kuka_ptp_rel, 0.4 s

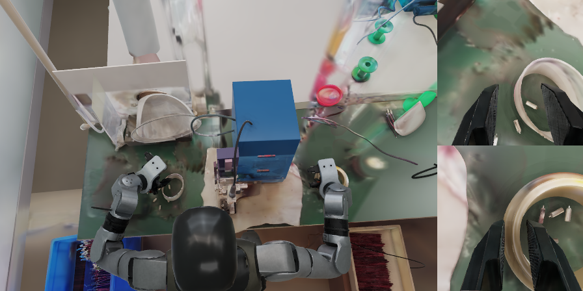R joints 1 -52 -23 -6 23 68 33, 227 -354 32, 49 0 -87, 6 -100 4, 17. L joints -24 50 -9 -24 -11 63 -56, 281 133 71, 36 -53 -77, -82 -58 2, 36. Camera 5 -26 1050, 34 -1 -94, -9 -100 -2

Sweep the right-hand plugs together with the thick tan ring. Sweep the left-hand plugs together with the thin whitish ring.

R: GRIP(0.0)
L: PTP_REL {A1 1.27, A2 -1.05, A3 -0.81, A4 1.98, A5 0.93, A6 -3.03, A7 0.90}
L: GRIP(35.7)
